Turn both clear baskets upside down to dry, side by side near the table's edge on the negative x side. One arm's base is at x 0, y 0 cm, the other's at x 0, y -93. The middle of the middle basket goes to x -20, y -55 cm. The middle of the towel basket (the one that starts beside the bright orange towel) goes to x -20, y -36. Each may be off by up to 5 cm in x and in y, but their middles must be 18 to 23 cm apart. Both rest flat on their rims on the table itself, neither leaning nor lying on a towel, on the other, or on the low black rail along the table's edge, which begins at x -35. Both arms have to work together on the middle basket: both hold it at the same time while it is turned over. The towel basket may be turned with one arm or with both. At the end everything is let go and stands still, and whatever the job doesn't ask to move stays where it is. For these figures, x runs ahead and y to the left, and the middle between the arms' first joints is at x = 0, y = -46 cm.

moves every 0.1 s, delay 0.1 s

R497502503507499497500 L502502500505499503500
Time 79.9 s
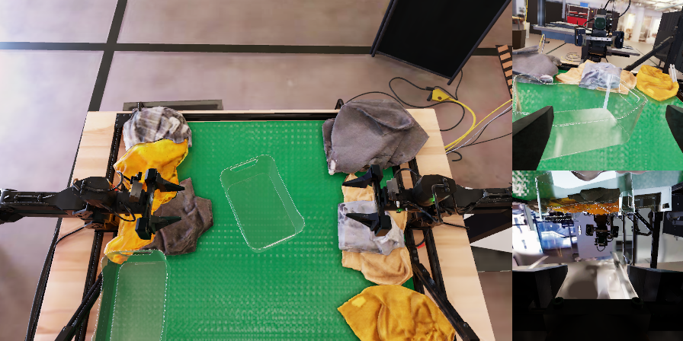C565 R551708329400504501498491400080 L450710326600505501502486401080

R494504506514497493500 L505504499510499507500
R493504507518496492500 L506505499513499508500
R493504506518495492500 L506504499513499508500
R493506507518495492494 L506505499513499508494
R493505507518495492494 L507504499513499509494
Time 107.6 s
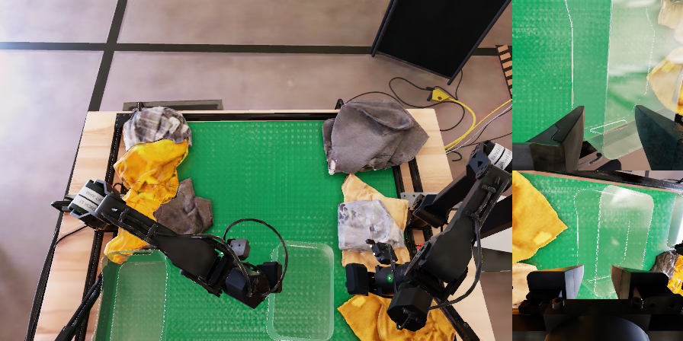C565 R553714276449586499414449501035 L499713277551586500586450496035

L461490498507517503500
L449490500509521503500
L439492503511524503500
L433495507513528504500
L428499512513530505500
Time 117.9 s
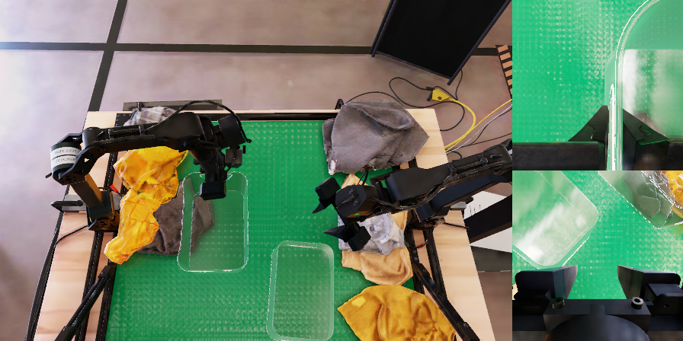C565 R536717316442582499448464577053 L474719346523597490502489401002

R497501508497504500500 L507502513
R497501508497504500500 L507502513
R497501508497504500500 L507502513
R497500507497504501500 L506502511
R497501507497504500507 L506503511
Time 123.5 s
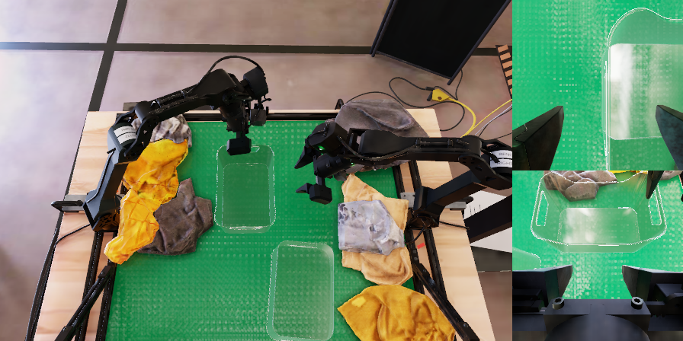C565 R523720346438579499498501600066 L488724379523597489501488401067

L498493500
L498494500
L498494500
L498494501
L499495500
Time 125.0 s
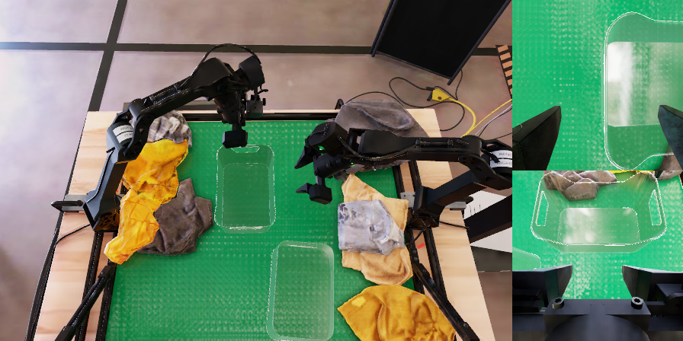C565 R523720346438579499498501600066 L486716380523597489502488401069

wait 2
L500499499
L499498497501500499500
L497496494501500498500
L495494490501500496500
L492492488502499495500
L490493485502499495500
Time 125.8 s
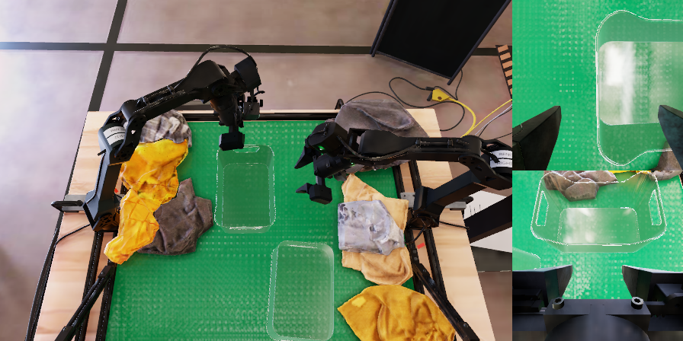C565 R523720346438579499498501600066 L484714377527596490501490401069

L488493482502499494500
L485495480502500494500
L482497479502500493500
L480499477502499492500
L479502477502499492500
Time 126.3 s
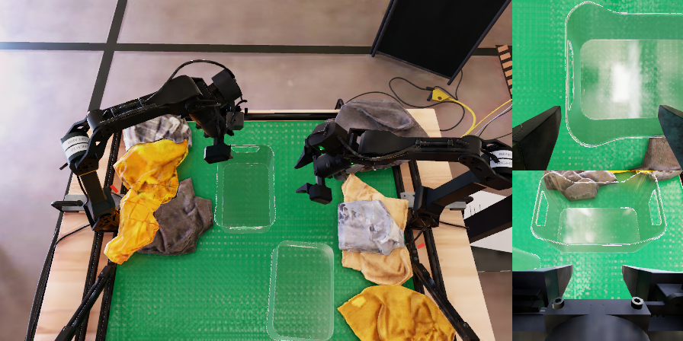C565 R523720346438579499498501600066 L477711367537593494500494400069

L477505476502499492500
L477508476502500492500
L477512477501500492500
L478513479501500493500
L478515481501500493500
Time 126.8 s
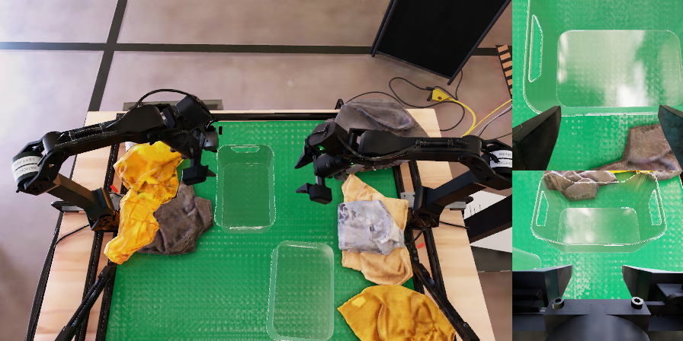C565 R523720346438579499498501600066 L465715354551586498501497400069

L481515483501500494500
L484514486501500495500
L486512489500499496500
L490509492500500496500
L494506495
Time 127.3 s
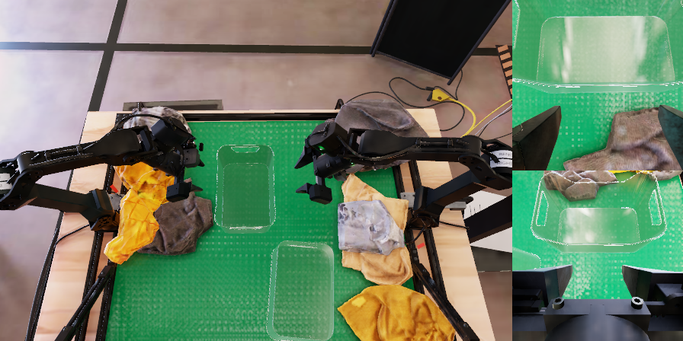C565 R523720346438579499498501600066 L457722348558581499501498400069

L498502498
hold
hold
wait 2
R497505500 L501505500
R495511500 L502509500
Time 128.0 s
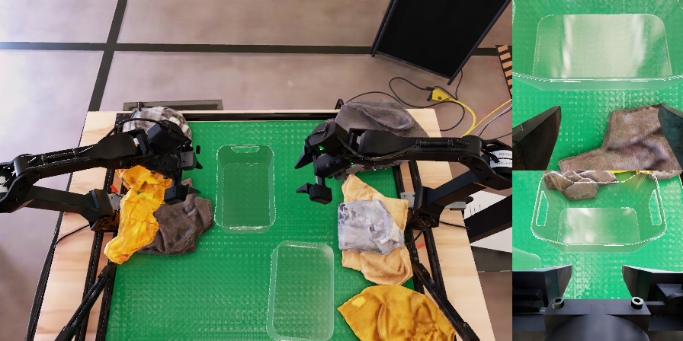C565 R523721346438579499498501600066 L457722347559581499500498400069

R494514500 L502513499
R495515500500499500500 L503513499
R495514500 L503513499500499500500
R494514500 L503513500
R495512500 L503511500
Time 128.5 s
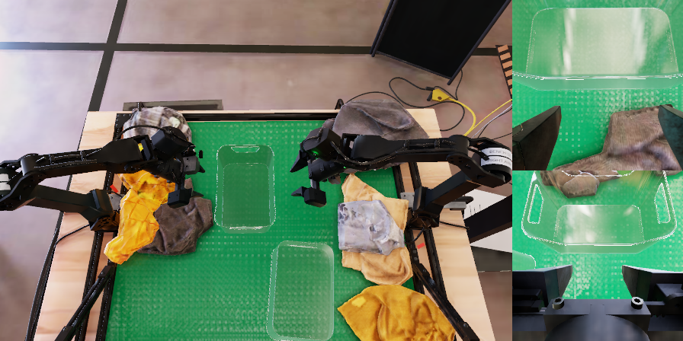C565 R520728346438579498498501600066 L458729347559581500501499400069

R495512499 L504511500
R494513500 L504513500
R494514500 L504513499
R494513499 L504513499
R494514500 L504513500
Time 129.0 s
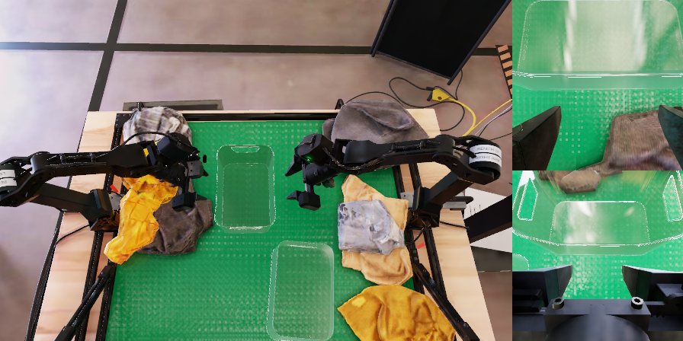C565 R517734346438579498497501600066 L460734346559581500501499400069

R494514500 L504513500
R495513500 L504512500
R494512500 L505511500
R493512500 L507512500
R492513500 L507513500
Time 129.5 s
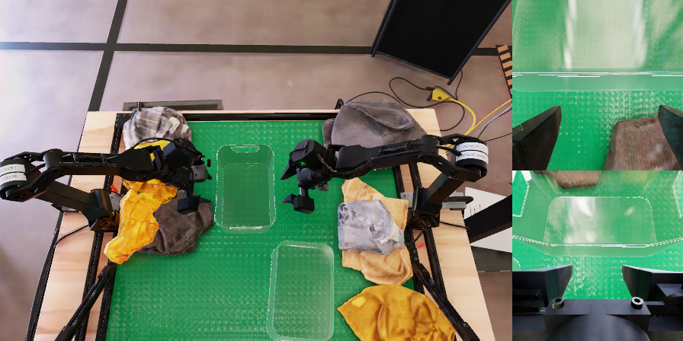C565 R514740346438579497497501600066 L462740346559581500501499400069

R493513499 L507514501
R493513500 L507513500
R492512500 L507514500
R494511500 L506511500
R494504500 L506504500
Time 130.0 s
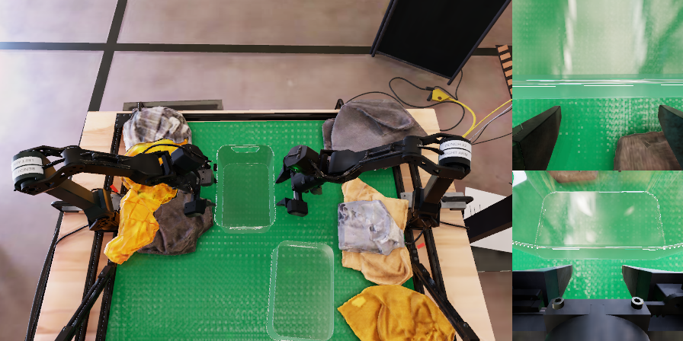C565 R511747345438579497497501600066 L466746346559581500501499400069

R493498500 L506499500
R493493499501499501500 L507495500
R494492499501499502500 L506493500500500498500
R495487499 L504487500
R495482499500500502500 L504482500501500498500
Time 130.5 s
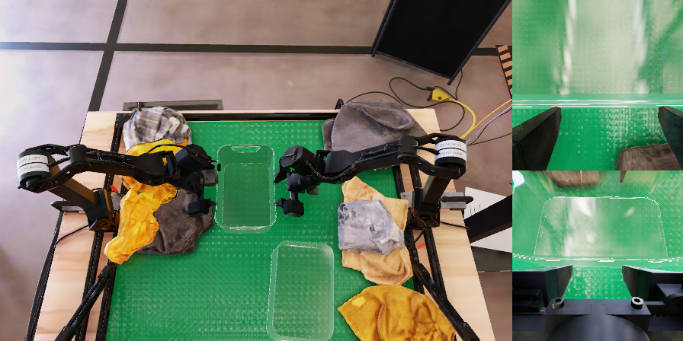C565 R508746345438578498497500600066 L468746346559581500501499400069

R495475499501500503500 L503477499
R496474498 L502475499502500498500
R495470497503499502500 L502471499503500498500
R495469497503499502500 L501469498503500498500
R495479498 L502479499
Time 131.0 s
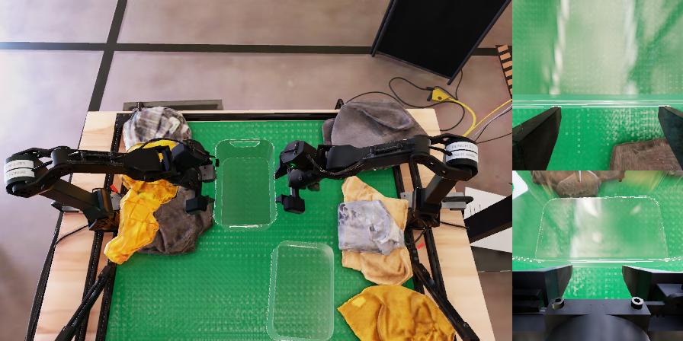C565 R508736345438579500497498600066 L467736346559581502502501400069

R496489499 L503490500
R497495499 L503496500
R497495499 L503496500
R496495499 L503496500
R496495499 L503496500
R497495499 L503496500
R497495499 L503496500
R497496499 L503496500
R496495499 L503496500
R493475487506500503500 L501476488506501497500
R489456475511500504500 L498456476511500496500
R488446464515500506500 L496448464515500495500
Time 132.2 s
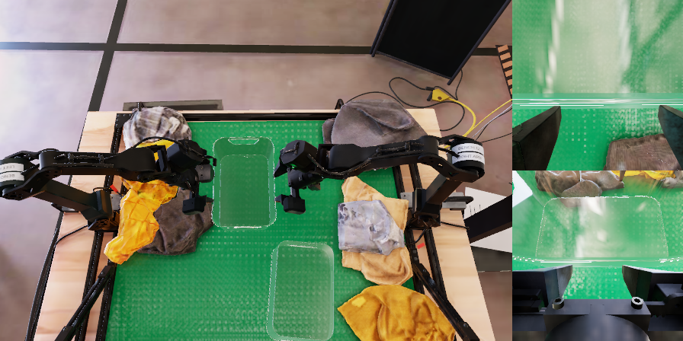C565 R506726341438578507497489599066 L466726342560580509501510401069

R490449460516500508500 L494450460516500494500
R493453456517500509500 L496454457518501493500
R495457456518499508500 L497458457519501492500
R496470468514499506500 L499471468513501493500
R497481480508499505500 L502482480508501495500
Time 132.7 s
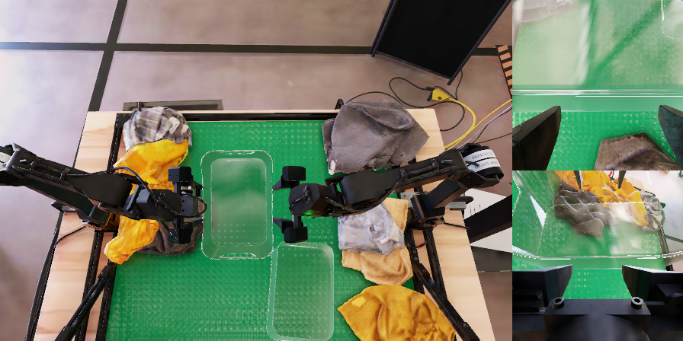C565 R504707323430567525498462593066 L464707324566569529501539408069

R498489487505499504500 L502490487505501498500
R497489486505499504500 L502490486505501497500
R497489486505499503500 L502490486505501497500
R498489487505499503500 L502490486505501497500
R498489487505499504500 L502490486505501497500
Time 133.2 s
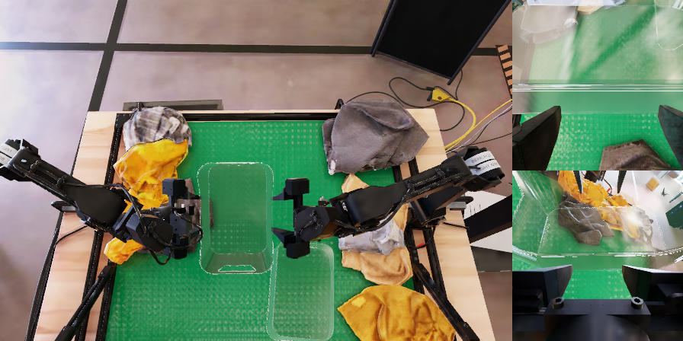C565 R504703316427560531498452588066 L464702317570562535501549413069

R498492490503499503500 L502494490503501498500
R497493490503499503500 L502494490503501498500
R498491488504499503500 L502493489504501498500
R498490485505499503500 L502492485505501497500
R498491486505498503500 L502493486506501497500
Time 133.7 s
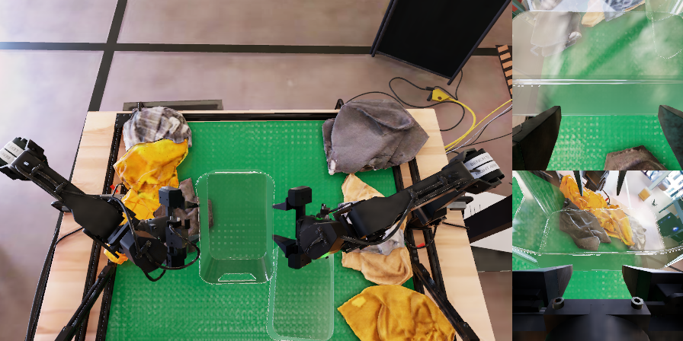C565 R504700311424555534498445584066 L465699312573557538500556417069

R498492486506498503500 L502493485506501497500
R498491486506499504500 L502492486506502497500
R497493489504499503500 L501494490504501498500
R497493490504498503500 L501495489504501498500
R498493488505498503500 L502495487505502497500
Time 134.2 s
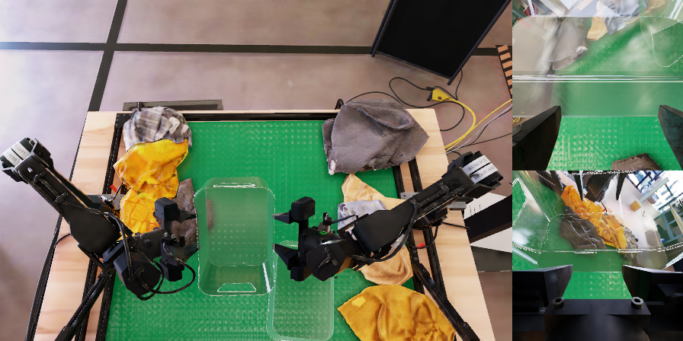C565 R504697304421548537498437578066 L465696306576550542500564423069

R498493485506498503500 L502493485507503497500
R498493486506498504500 L502493485507502497500
R498492485507497504500 L502493486507502497500
R498495490504498503500 L502497491504501498500
R498495491505498503500 L501497491505502498500
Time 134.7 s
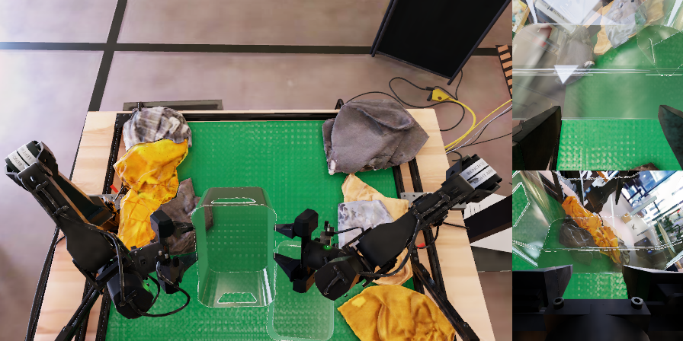C565 R504694298417540538498429570066 L465693299580541543500572431069

R497495489507497503500 L502496488508503497500
R497495486509496504500 L502495485509504496500
R498495487508496504500 L502496487508504497500
R497495487509495504500 L502496487509505497500
R497495487510495504500 L502497487510505496500
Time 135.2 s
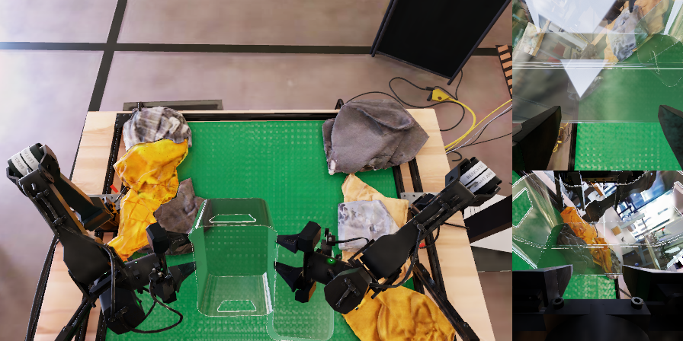C565 R504692292412529537499420560066 L466690293585531542500581441069

R497495488509495504500 L501497487510505496500
R497496491506496503500 L502498490507503498500
R497496493506496503500 L502498491506504498500
R497496491507495503500 L502499492507505498500
R497497492507495503500 L501499491508505498500
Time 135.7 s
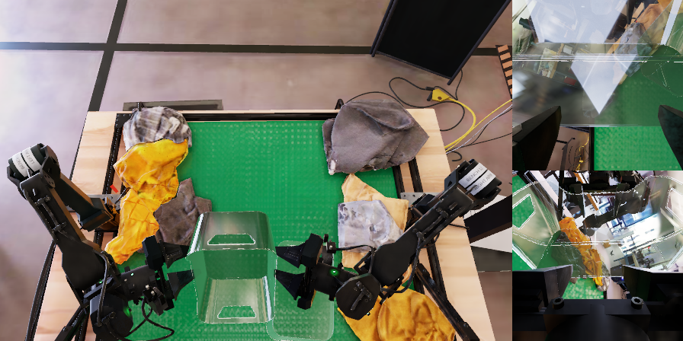C565 R504690286408519533499412548066 L466689287590520539500589454069

R497497493507495503500 L501499492507505498500
R497498495504496502500 L502500494505504499500
R497497496504496502500 L502500495505504499500
R497498496505496502500 L502500494505504499500
R497498496506496502500 L502500494506504499500
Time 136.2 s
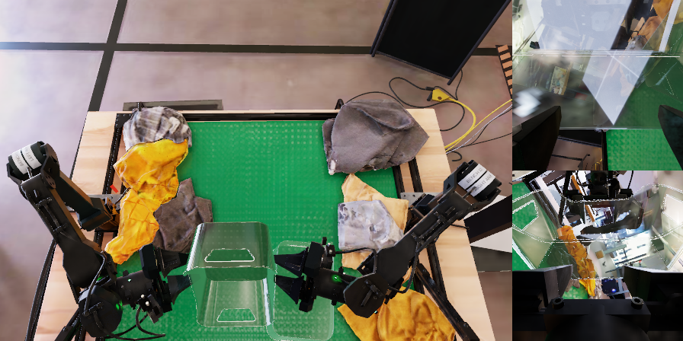C565 R503689282405513527499408539066 L466688283593513533500593463069

R497497496505496502500 L502500495506504499500
R497497497504496502500 L502500495505504499500
R497497497504497502500 L502500496504504499500
R497497497505496502500 L501499496505504499500
R497497497506496502500 L501500495507505499500
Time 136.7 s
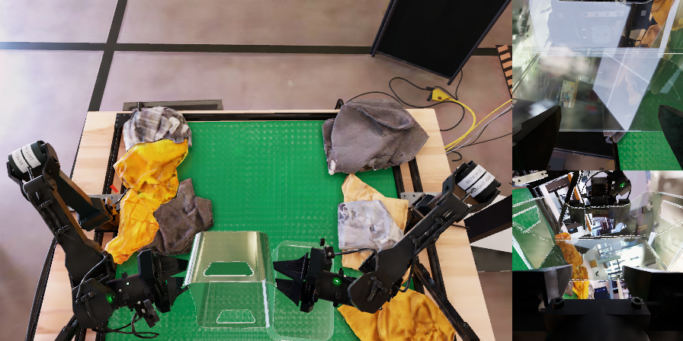C565 R503688279402508521499405530066 L466687281596509528500596471069

R496498497507495502500 L502500495507506499500
R497498497507495502500 L502500495507506499500
R497498498506496501500 L502500495506505499500
R496498498508494501500 L502501495509506499500
R496497497511492502500 L501500495512509499500
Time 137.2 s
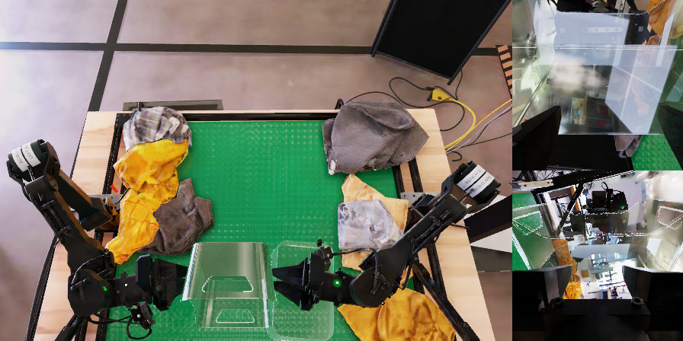C565 R503688276401503511499402518066 L465686278598504518499598483069

R496498498510492502500 L501500496511508499500
R497499500505496501500 L502501499506504500500
R497499503 L503502501
R498499503 L503502501
R497498504 L502501501
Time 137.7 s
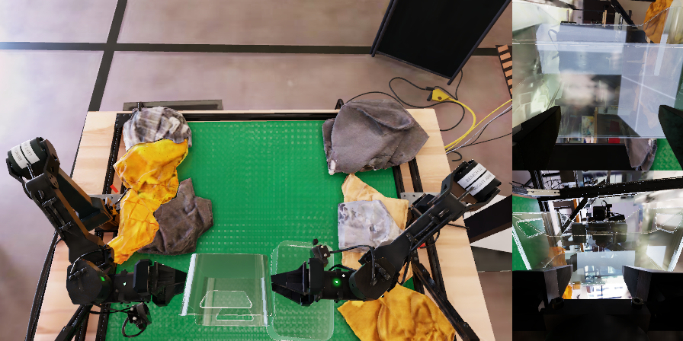C565 R502688274400501502499400509066 L465686276599502510499600492069

R498499504 L502502502
R498498504 L502502501
R497499504 L502502501
R497498504 L502501501
R497498502506497501500 L502501500507504500500
R497499501513492501500 L501502499513509500500
R496499500516488500500 L500502498516512500500
R496499500515488500500 L501503498517512501500
R496499500515488499500 L501503498516512502500
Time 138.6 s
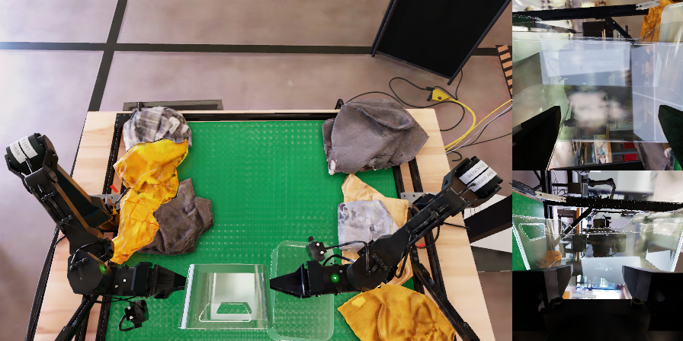C565 R502688273401501489500400493066 L465686274600502496499600508069

R496500500515488499500 L500503500516512503500
R495500501515489498500 L500504500515512503500
R495500501515489497500 L500503500515511503500
R495498501515489497500 L501504501516510504500
R495498502515490497500 L501502502516510505500
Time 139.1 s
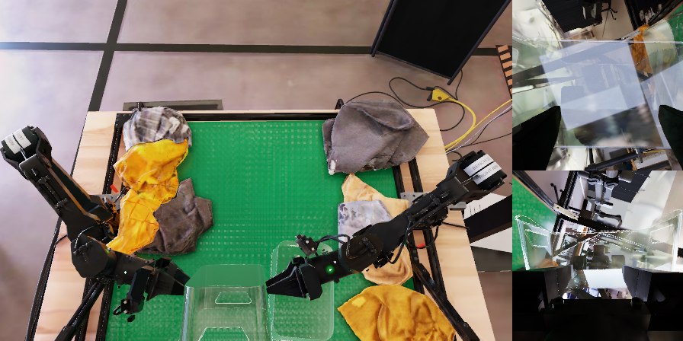C565 R501689272406511467500405468066 L464687272596511474499594534069

R495499503515491496500 L500503503516509506500
R494498504515492495500 L500503503516508506500
R494498504516492495500 L501504503516508506500
R494500504516492495500 L501504504516508506500
R493501504516493495500 L500506504517507506500
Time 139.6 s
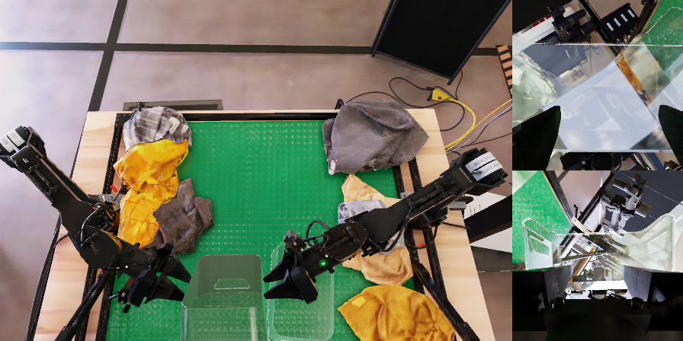C565 R500691271416530456500418443066 L463689271587530461498581558069

R492503504516494495500 L500506505517505506500
R492503504517494494500 L499508504517505507500
R492504504517494494500 L499508504517505508500
R492505503517495494500 L500509504517504508500
R492506503517496494500 L500509504517503507500
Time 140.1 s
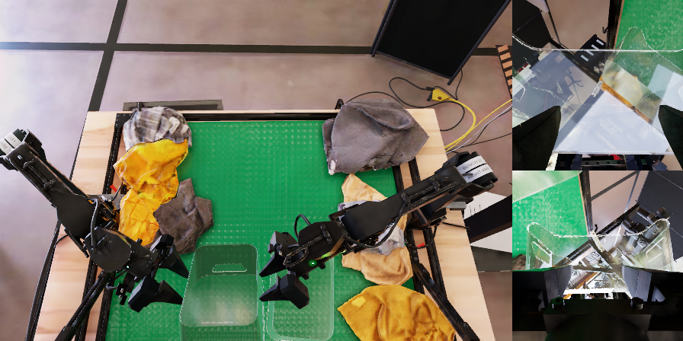C565 R498695272428555457501439421066 L460694272574555462498559581069

R492507503517496493500 L499511504518503507500
R492508503517496493500 L499511505518503508500
R493509503517497493500 L500511504518502508500
R494509502518498494500 L501512505518501507500
R494510503518499494500 L501512505518501506500
